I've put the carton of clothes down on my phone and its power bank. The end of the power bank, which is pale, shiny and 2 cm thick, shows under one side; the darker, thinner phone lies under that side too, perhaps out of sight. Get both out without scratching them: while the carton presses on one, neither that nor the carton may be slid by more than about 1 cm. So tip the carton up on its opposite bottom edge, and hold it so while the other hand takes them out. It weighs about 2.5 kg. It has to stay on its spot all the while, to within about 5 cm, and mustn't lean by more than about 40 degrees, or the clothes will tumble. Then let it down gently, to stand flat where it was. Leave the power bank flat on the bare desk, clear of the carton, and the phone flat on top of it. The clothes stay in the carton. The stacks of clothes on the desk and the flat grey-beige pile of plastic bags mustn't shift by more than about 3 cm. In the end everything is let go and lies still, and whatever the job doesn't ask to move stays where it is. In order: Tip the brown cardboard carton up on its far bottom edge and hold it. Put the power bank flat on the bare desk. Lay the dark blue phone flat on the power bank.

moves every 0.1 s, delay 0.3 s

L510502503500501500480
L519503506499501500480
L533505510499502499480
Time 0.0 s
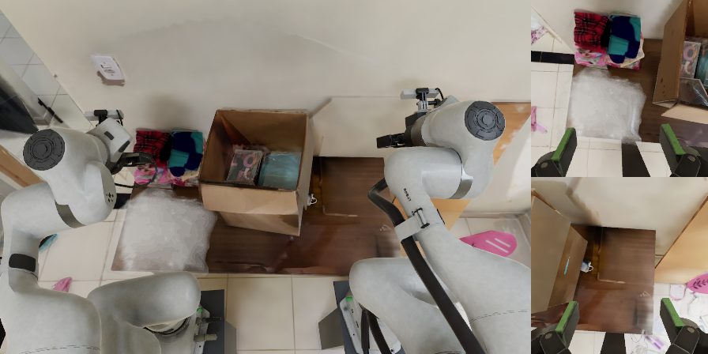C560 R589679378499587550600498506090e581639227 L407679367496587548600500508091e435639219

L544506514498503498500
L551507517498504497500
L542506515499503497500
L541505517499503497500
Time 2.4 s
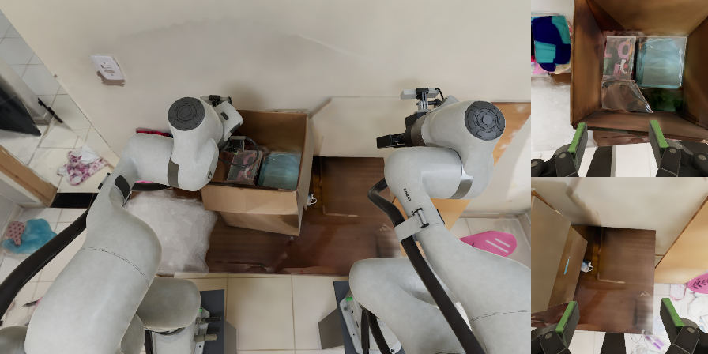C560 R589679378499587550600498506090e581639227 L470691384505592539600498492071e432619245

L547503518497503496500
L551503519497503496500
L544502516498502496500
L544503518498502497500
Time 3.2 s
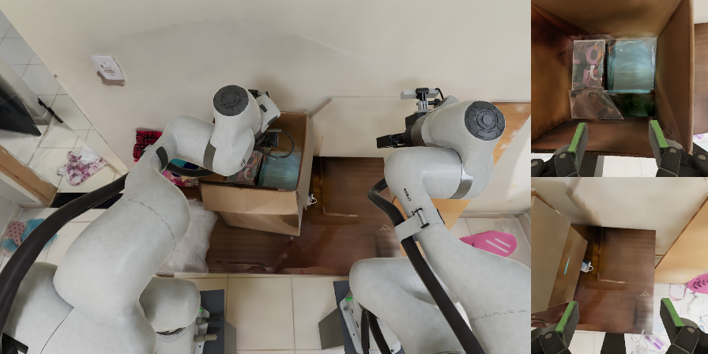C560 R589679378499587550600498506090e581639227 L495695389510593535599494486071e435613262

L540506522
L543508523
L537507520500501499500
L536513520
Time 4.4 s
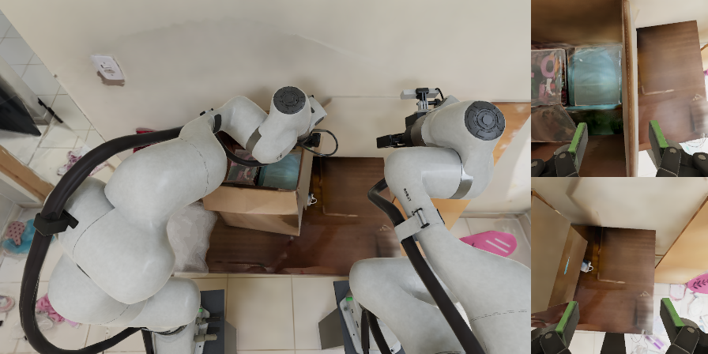C560 R589679378499587550600498506090e581639227 L524710397512594532598493483071e440613293

L511515507
L510512506
L509509505
L509508504
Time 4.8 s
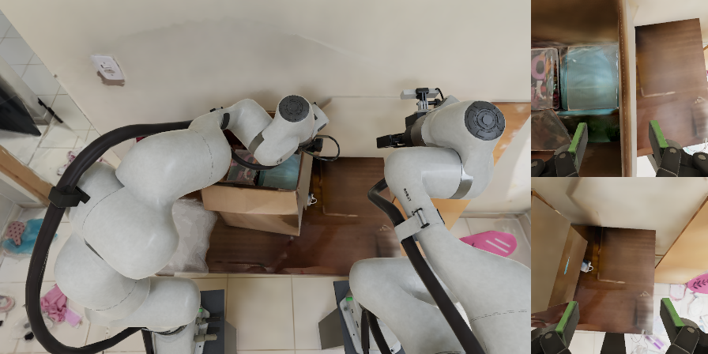C560 R589679378499587550600498506090e581639227 L527718399512594531598493483071e441615300

L508506504
L507506504
L506507505
L506507505
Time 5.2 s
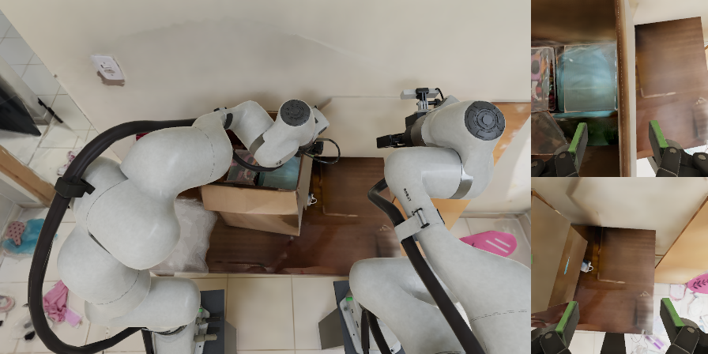C560 R589679378499587550600498506090e581639227 L528722398513594531598492483071e441616303

L505505505
L505502504
L504500504
L504498504
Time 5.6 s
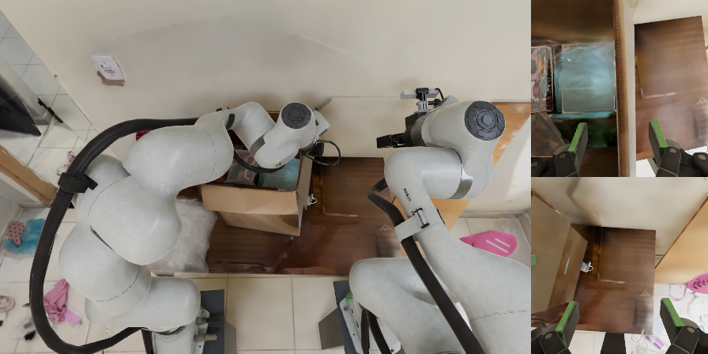C560 R589679378499587550600498506090e581639227 L528724399513594531598492483071e441616305

L504498505
L504498505
L503498504
L503499503
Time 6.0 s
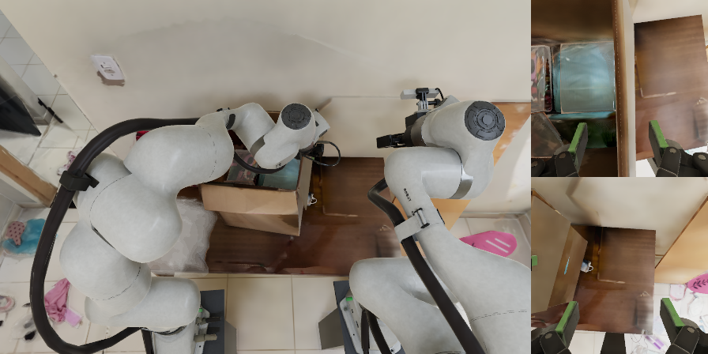C560 R589679378499587550600498506090e581639227 L529724399513594531598492483071e441616306

L502499502
L501500502
hold
hold
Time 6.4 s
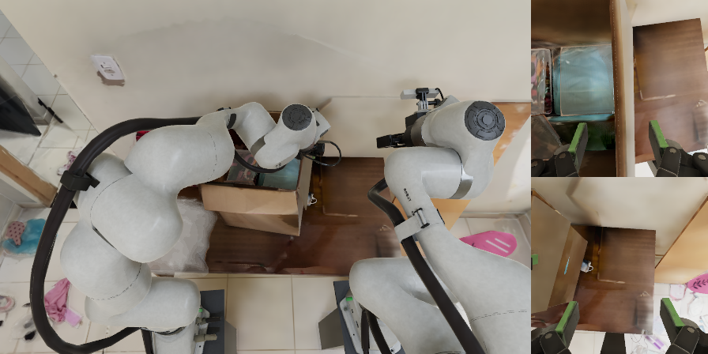C560 R589679378499587550600498506090e581639227 L529724399513594533598492483071e441616306

hold
hold
hold
hold
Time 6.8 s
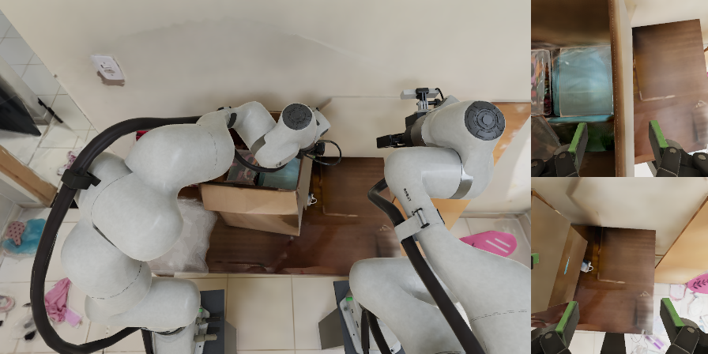C560 R589679378499587550600498506090e581639227 L529724400513594532598492483071e441617306

R499506501499502501500 L500499499500500500460
R498512503498504502500 L500499499500500500460
R495526506496510505500 L500499499500500500460
R492537509494514507500 L500499499500500500460
R491539511494515508500 L500499499500500500465
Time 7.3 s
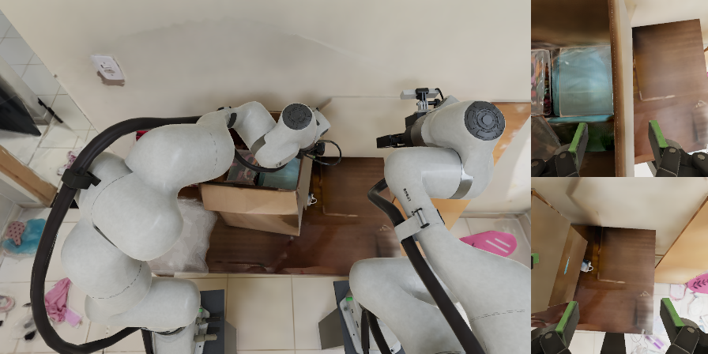C560 R589680378498587549600498506090e581638228 L530724400513594532598492483053e441617306

R491543512494516508500 L500499499500500500470
R492544513494518509500 L500499499500500500486
R494539512494517508500 L500499499500500500486
R494541511494517508500 L500499499500500500486
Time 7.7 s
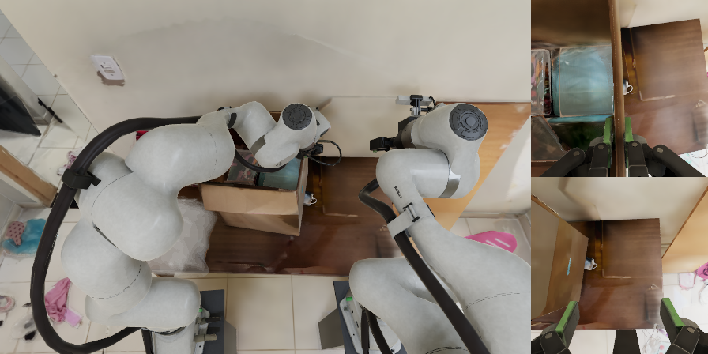C560 R586691380498590544600505494090e580634232 L529724400513594532598492483015e441617306

R493542512494518509500
R493538511495517508500
R493541512494517508500 L497497500
R493543512493518509500 L494495500500500499490
